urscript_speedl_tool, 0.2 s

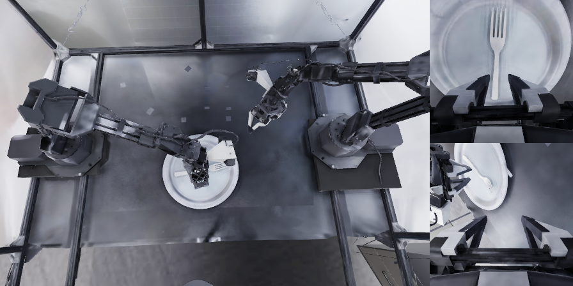R 126 743 299, -46 78 -43, 57 63 52, 59. L -60 826 179, -1 100 -1, 26 0 -97, 31. Camera 870, 0 95 31, 100 0 0

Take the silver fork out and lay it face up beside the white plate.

speedl(in_tool([-0.002, 0.001, 0.001, 0.00, 0.00, 0.00]), a=5) # right
rq_move(2) # right
speedl(in_tool([-0.009, -0.010, 0.020, 0.01, 0.00, 0.06]), a=5) # left
rq_move(116) # left
